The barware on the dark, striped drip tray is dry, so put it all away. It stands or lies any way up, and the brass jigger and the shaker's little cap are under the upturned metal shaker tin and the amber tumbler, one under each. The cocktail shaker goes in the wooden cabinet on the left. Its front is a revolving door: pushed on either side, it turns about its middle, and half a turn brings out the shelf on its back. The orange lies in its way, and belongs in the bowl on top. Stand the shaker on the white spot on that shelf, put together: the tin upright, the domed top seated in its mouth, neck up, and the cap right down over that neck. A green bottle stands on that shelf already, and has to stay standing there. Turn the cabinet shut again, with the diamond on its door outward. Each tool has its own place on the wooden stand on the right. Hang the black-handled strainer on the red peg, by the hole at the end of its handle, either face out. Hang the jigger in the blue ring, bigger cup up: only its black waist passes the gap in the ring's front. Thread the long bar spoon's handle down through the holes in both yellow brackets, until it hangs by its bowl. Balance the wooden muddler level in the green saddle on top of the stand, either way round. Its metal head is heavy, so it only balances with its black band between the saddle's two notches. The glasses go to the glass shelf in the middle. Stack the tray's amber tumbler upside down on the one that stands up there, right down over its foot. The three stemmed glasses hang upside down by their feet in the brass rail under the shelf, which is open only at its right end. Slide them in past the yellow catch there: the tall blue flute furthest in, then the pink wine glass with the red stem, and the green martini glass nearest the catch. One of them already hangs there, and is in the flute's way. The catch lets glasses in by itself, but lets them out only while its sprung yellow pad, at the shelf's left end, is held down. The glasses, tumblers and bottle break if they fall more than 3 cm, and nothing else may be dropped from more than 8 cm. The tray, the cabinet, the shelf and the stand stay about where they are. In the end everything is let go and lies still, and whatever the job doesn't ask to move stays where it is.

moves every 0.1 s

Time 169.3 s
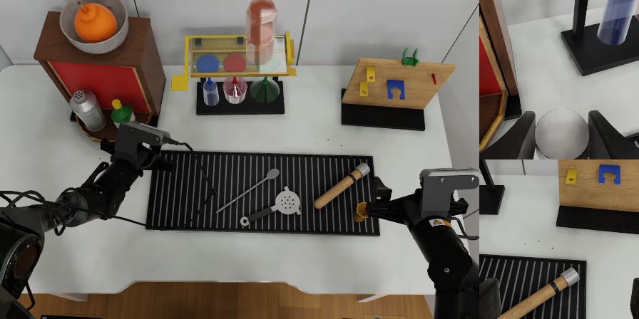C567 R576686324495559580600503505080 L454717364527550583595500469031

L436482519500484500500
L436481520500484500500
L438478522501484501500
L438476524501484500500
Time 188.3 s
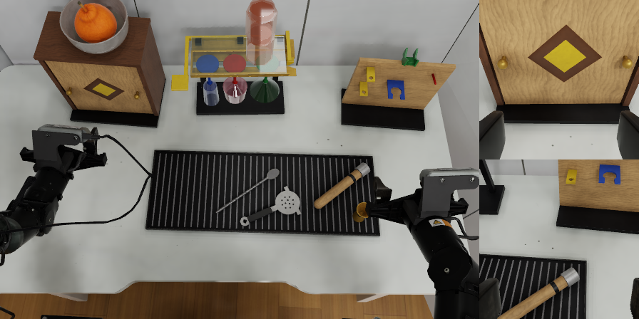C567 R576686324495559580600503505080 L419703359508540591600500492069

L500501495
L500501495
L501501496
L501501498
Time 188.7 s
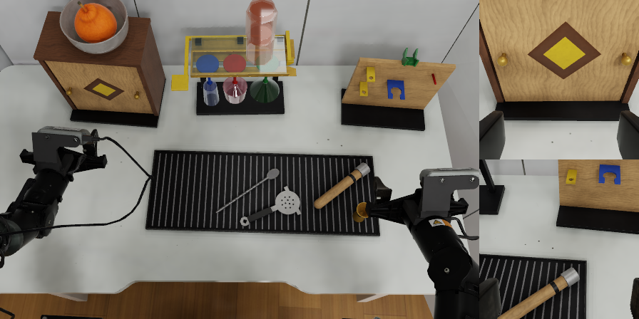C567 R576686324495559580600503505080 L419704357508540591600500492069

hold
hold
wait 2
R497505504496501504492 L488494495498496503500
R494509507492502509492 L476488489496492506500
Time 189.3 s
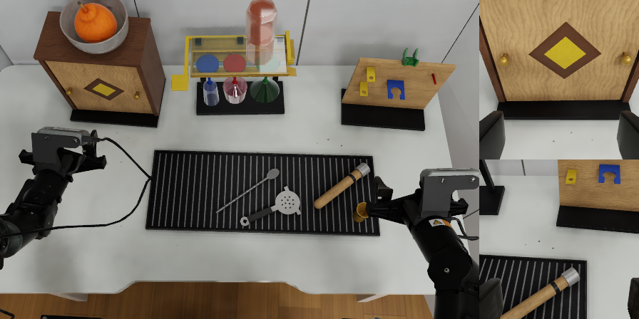C567 R575687324494560580600505504075 L418702356506541591600502492069

R492512510489504513485 L466483476492489508500
R490517512486505514485 L461482466488486508500
R489520512484506514485 L474481455486491503500
R490522512483507514485 L490482448485496499500
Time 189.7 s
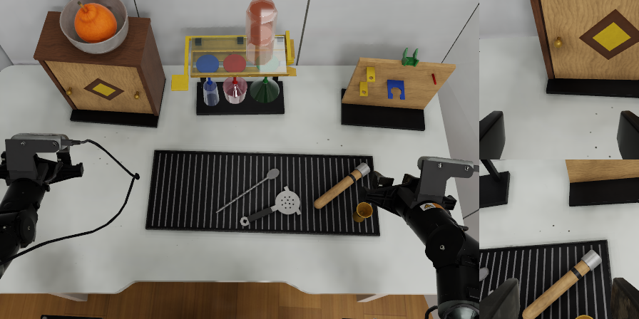C567 R573692327489570571598520495053 L408695345492550586599510503069

R491523512482508513486 L511481449488504494500
R490523511482509512492 L524479452491510492500
R490524510481510510500 L533479462495515492500
R491524510482511508500 L537478471499516491500
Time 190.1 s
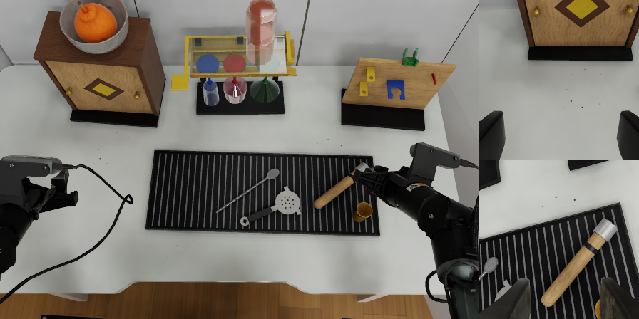C567 R570699331485582556593531479042 L415689329503558581600504493069

R492526510482512507500 L526484484501511493500
R492527510482512506500 L514490493501506496500
R492528509482513504500 L506493500501502498500
R492529509482514503500 L503495502
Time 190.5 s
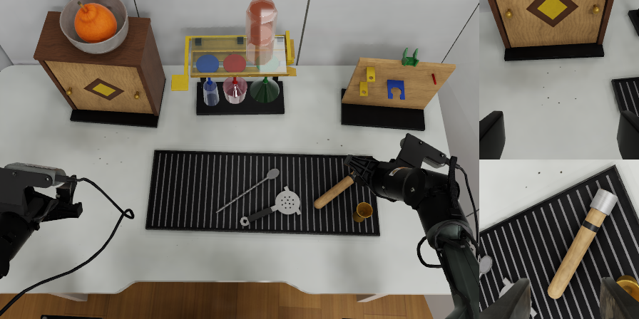C567 R567708334487590541586531459042 L419687326510558581599502486069

R492530508482515500500 L502495502
R493530508483516499500 L501495502
R493530508484516497500 L501495502
R494531508485517495500 L501497501
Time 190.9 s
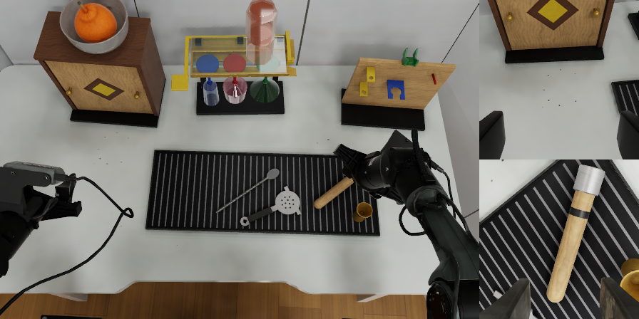C567 R565717337493597525577521439042 L419686327510557581599502486069

R494531508486517493500
R494532508487518492500
R495529507490517491500
R496526506492515491500
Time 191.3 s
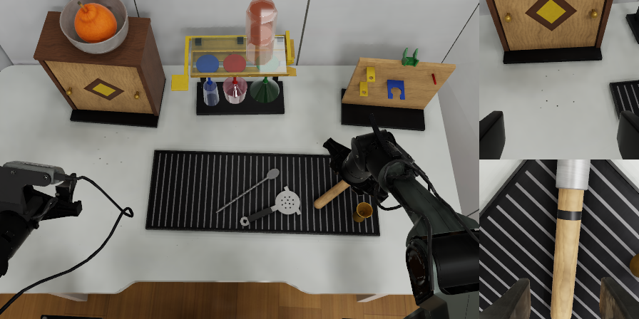C567 R563727340504599513564507424042 L419686327511557581599501486069

R498517503495509493500
R499509501497504496500
R500503500
hold
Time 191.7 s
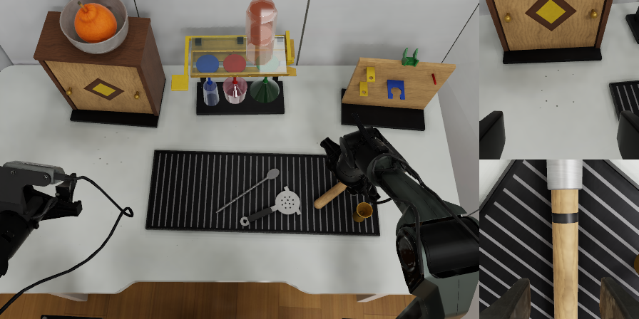C567 R562730341508599510559503419042 L419686327511557581599501486069

hold
R502513501
R504525501
R505532503
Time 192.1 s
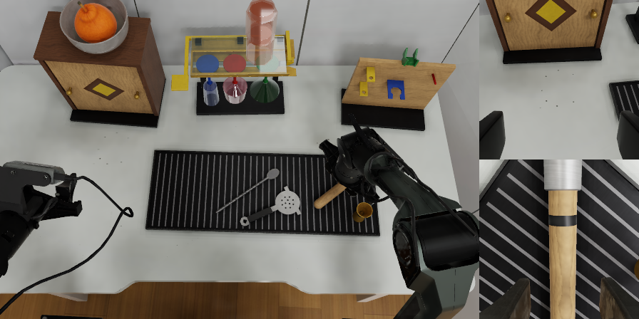C567 R563734341510599508560501420042 L419686327511557581599501486069

R505535503500501499500
R504530502
R505524502
R505519501
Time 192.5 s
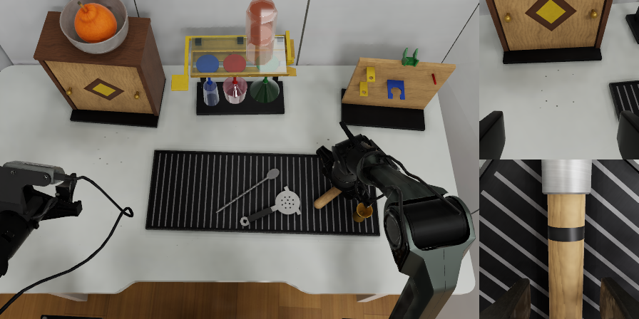C567 R563743342511599508560500420042 L419686327511557581599501486069

R505517501
R504512500
R503508499
R503504498
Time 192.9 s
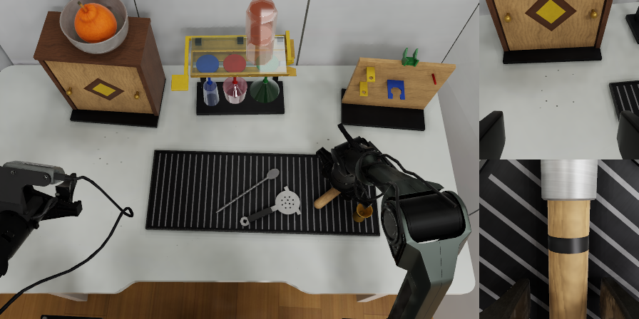C567 R563746342511599508560500420042 L419686327511557581599501486069

R503503498
R503503498500500500467
R503503498500500500467
R503503498500500500480
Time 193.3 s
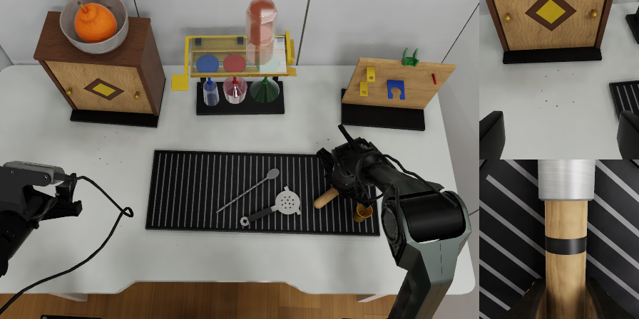C567 R564746342511599508560500420022 L419686327511557581599501486069

R502502499499500500488
R502502499499500500488
R501502499499501500488
R500491499
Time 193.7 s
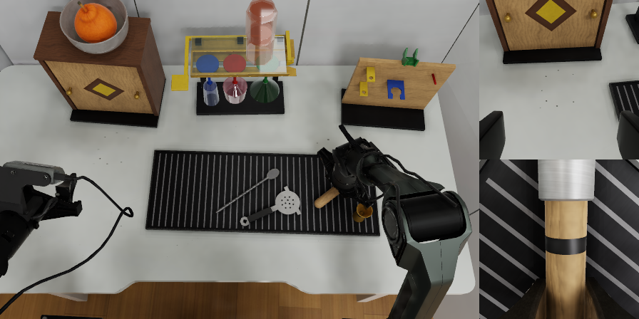C567 R564746342511599509560501420022 L419686327511557581599501486069

R500480499500501501490
R499470500
R498461501
R497459504
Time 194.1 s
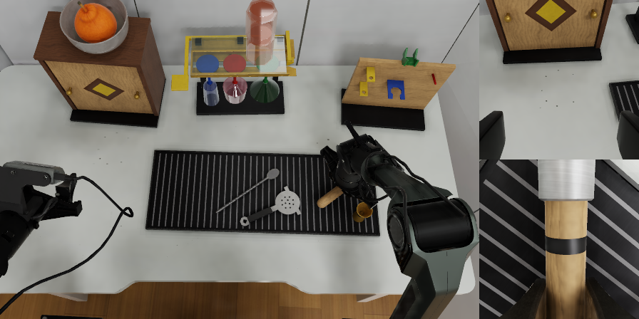C567 R565740341511599507559499419022 L419686327511557581599501486069

R496460505
R496471504
R496480504
R495487504
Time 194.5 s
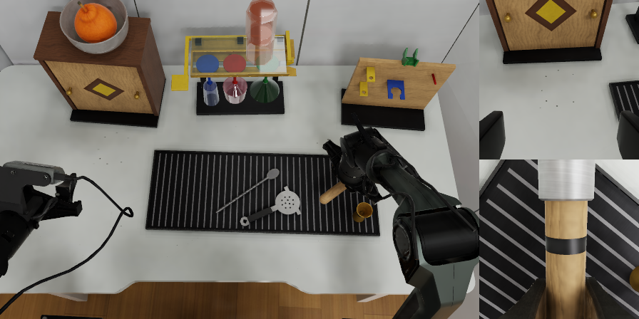C567 R565734341511599507559499419022 L419686327511557581599501486069

R495489505
R495489505
R495489505
R496490504
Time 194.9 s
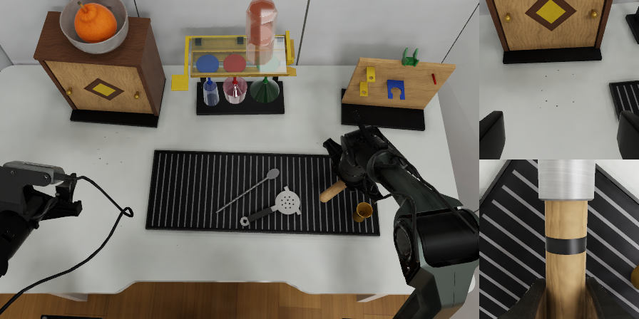C567 R565733342510599508559500419022 L419686327511557581599501486069

R497494503
R498497501
hold
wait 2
R501492514503502500490
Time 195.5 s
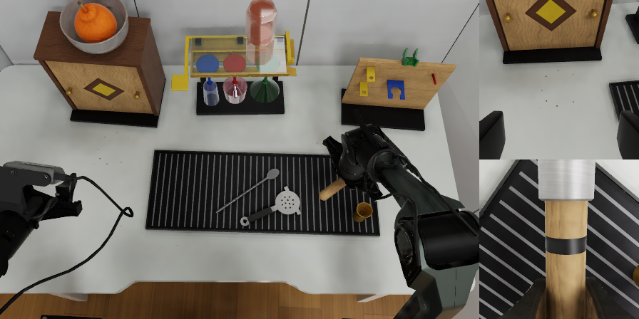C567 R564731342510599509559501419022 L419686327511557581599501486069

R504484528506506501490
R507474542509510501490
R509470549511513502490
R513467549511515503490
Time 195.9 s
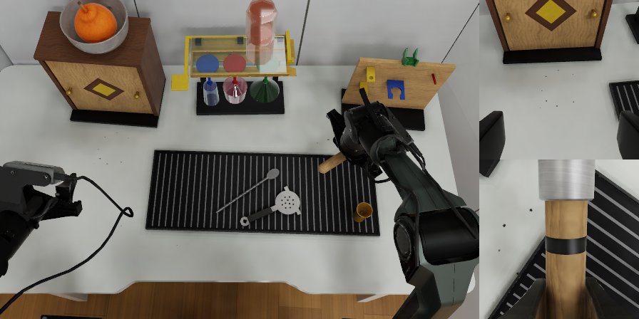C567 R564721357509598520552512416022 L419686327511557581599501486069

R515466548511516503490
R517463546511516503490
R518462544511516504490
R520460541512516504490
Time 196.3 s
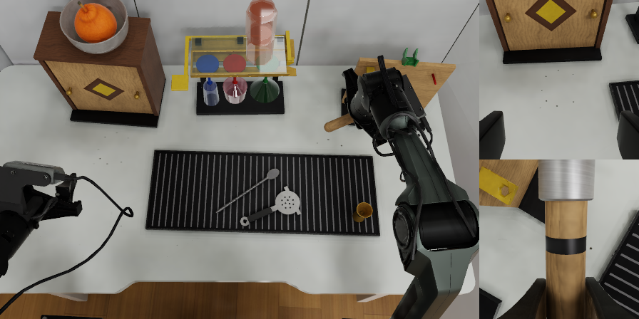C567 R568707372509594532537527411022 L419686327511557581599501486069

R522458540512516505490
R524457536513516505490
R526457534513516505490
R528464532514516506490
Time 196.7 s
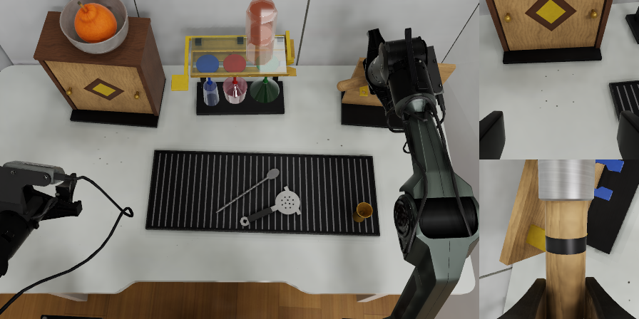C567 R574691385511589545521543412022 L419686327511557581599501486069

R529472532515516506490
R530486532515516506490
R530495535516516506490
R528504534515515505490
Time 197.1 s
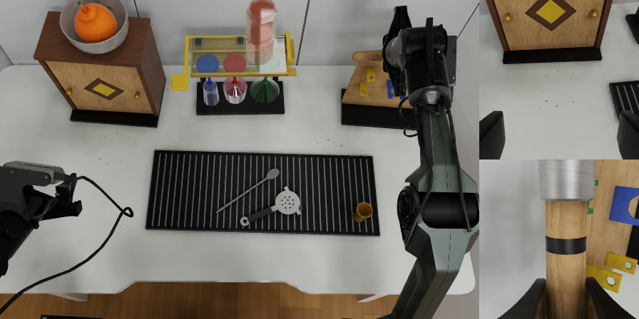C567 R582685394513582556503556417022 L419686327511557581599501486069

R527510531514513504490
R520508521510508502490
R514505513506504500490
R509504507503502499490
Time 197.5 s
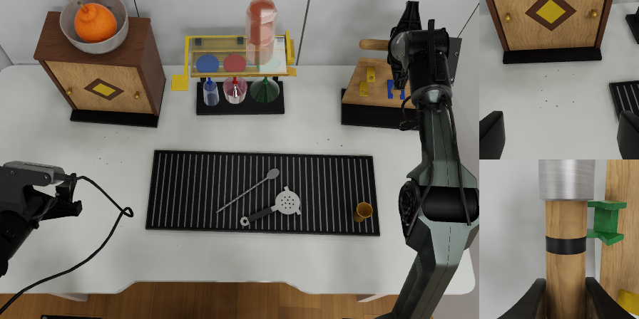C567 R586686399515577562494564423022 L419686327511557581599501486069

R508504504
R507504504
R507505504
R507504503
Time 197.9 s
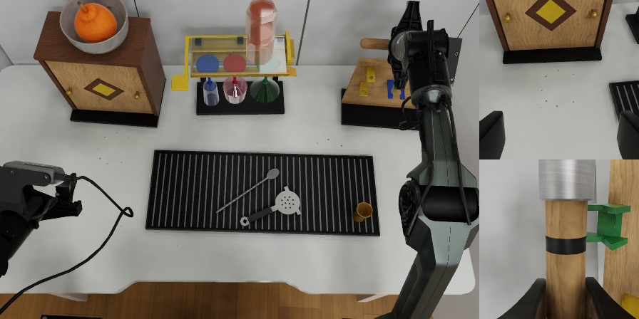C567 R587686400516576563494565424022 L419686327511557581599501486069

R505503502
R503502501
hold
hold
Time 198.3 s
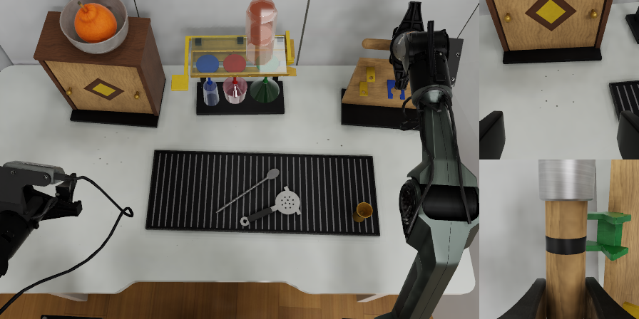C567 R588687401517576563494565424022 L419686327511557581599501486069

hold
R499504500
R499508500
R499510500
R499509500501500501490
